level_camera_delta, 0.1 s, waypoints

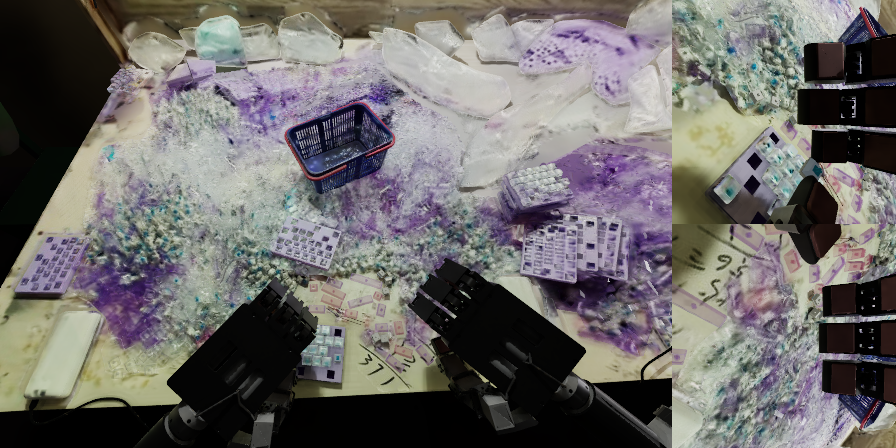R 177 514 118, -85 53 -2, -9 -11 99, 36, tips -23 92 161, -34 129 158, -38 149 132, -36 167 106. L -66 531 100, 85 52 5, 0 10 -100, 13, tips -19 -100 155, -34 -123 142, -41 -127 106, -39 -146 81. Camera 619, 1 85 53, 100 -2 0

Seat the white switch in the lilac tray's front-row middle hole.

R499500500500500500499t501500500i500500500m500500500r500500500 L492537486501495505499t500500500i499500500m500500500r500499501
